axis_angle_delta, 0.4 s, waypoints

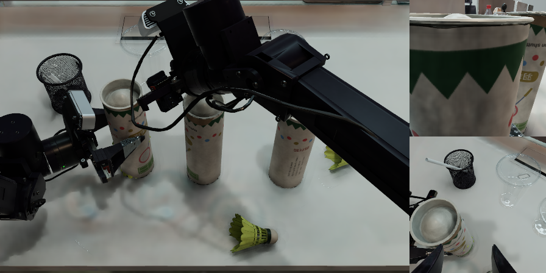R 447 79 238, 53 58 -61, 68 -72 -9, 42. L 447 148 118, 49 -87 -4, -87 -49 0, 65. Camera -4 9 702, 59 1 -81, 1 -100 -1

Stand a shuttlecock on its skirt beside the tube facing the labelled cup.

right position: 3.0 -11.3 -2.6; rotation: 0.07 0.90 -0.43 23.6; gripper: 4.1
left position: 6.0 0.0 0.3; rotation: 0.01 -0.02 1.00 10.6; gripper: 2.4
